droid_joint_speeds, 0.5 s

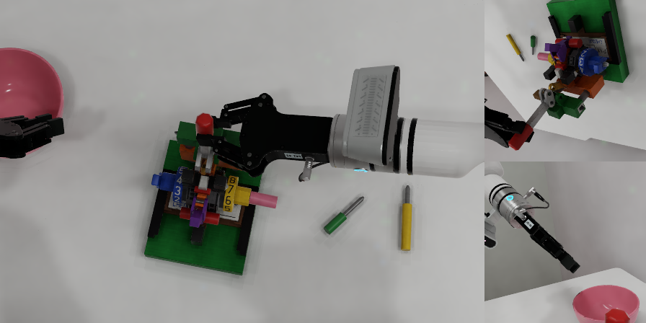R joints 29 112 88 51 -74 67 267, 400 19 206, 25 94 -25, 95 -28 -11, 18. L joints -72 -77 70 -58 89 85 -257, 419 192 215, 36 -77 -53, 48 64 -60, 18. Camera 102 9 1035, 30 -3 -95, -9 -100 0

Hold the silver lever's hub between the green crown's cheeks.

[0.02, 0.02, 0.01, -0.11, 0.02, 0.01, -0.09, 1.00, 0.00, 0.00, 0.00, 0.00, 0.00, 0.00, 0.00, 0.72]
